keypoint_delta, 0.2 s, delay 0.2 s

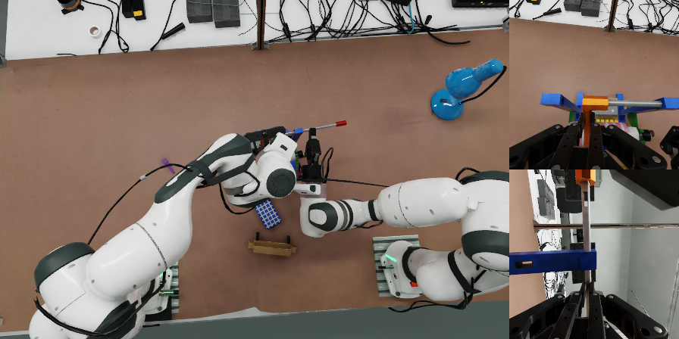R 198 920 261, -1 -15 99, 4 -99 -15, 10. L 30 931 210, -9 89 45, 98 0 19, 14. Camera 1203, 0 99 14, 100 0 0

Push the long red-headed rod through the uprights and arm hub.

R498500500500490499499509502 L499500500487500498514500503
